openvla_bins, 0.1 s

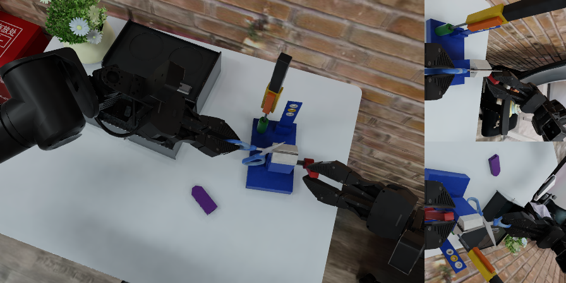R 193 62 680, -76 -38 53, 23 -92 -32, 20. L 34 4 671, 82 33 46, -15 91 -38, 9. Camera 771, 0 -38 -93

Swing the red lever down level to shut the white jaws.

128 132 130 150 138 114 42 128 128 128 128 128 128 0
